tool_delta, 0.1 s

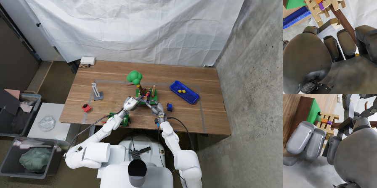R 73 1117 592, -89 -3 46, -37 -53 -76, 32, tips -31 -145 235, -28 -188 236, -7 -141 131, 15 -145 126, 32 -145 125. L 18 1122 617, 54 56 64, 11 -79 60, 16, tips -45 149 235, -45 172 236, -17 134 146, 1 139 144, 16 149 121. Camera 1299, 2 86 51, 100 -2 0

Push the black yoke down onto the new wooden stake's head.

R498499491500500500468i500500500m500500500l500500500 L512500499500500500484t500500500r500500500
